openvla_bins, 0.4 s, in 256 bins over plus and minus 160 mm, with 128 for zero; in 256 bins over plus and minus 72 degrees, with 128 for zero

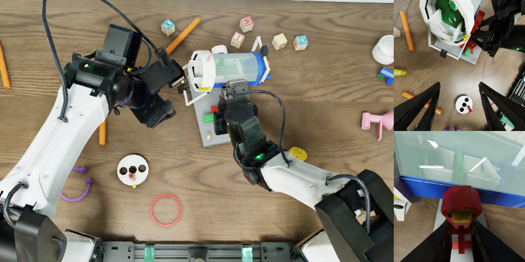R 75 -81 826, -18 -65 74, 98 -18 8, 27. L -77 -63 726, 42 9 90, 59 73 -35, 69. Camera 856, 4 -31 -95

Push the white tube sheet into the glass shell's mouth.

123 130 126 129 128 127 0 98 199 128 104 96 81 177
